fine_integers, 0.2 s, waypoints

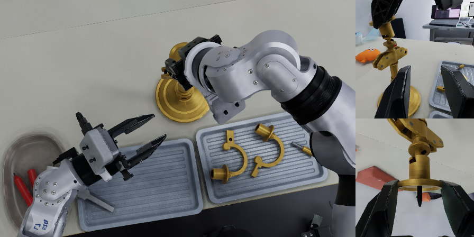R 379 -5 203, 52 21 -83, -42 91 -3, 44. L 285 60 160, 35 -94 -1, -94 -35 0, 32. Camera 142 50 822, 22 -4 -97, -19 -98 0
37910,-504,20282,-5539,24855,1303,4392,28546,6020,16028,14747,-10170,14628,3250

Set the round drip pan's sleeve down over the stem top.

37579,-786,20110,-5262,23523,2008,3090,28532,6026,15995,14749,-10174,14622,3346
